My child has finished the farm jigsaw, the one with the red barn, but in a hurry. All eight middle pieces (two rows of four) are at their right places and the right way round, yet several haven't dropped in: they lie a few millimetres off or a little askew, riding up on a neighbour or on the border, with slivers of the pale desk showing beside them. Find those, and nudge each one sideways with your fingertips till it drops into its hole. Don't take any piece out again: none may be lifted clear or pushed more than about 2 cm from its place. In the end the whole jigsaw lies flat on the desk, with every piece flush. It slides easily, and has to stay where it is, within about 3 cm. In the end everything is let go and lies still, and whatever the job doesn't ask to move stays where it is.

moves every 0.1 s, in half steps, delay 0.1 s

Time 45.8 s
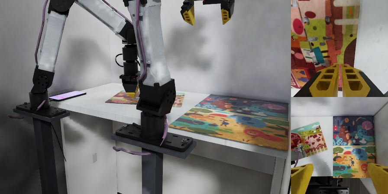C514 R549488446524588541586500449095 L486558480506600504478505403003

L498512499
L498512499
L499512497
L499512497
L499512497
L498512499
L498512499
L498510499
L500508500
L500506500
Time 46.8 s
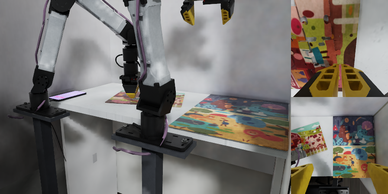C514 R549488446524588541586500449095 L486559480505600505477506403003

L500506500
L500506500
L500506500
L500506500
L501506498
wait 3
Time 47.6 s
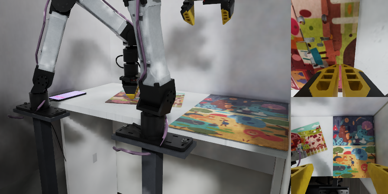C514 R549488446524588541586500449095 L486559479504600505476506403003

hold
L501510498
L502518496498500504500
L496528494497498507500
L490536493495498511500
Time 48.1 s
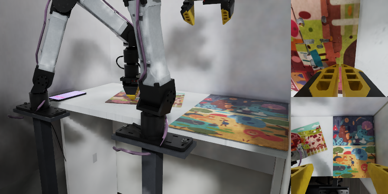C514 R549488446524588541586500449095 L486562479503600504476505403003

L491528496496498509500
L491524496497498507500
L492524499497498507507
L494524504497498507507
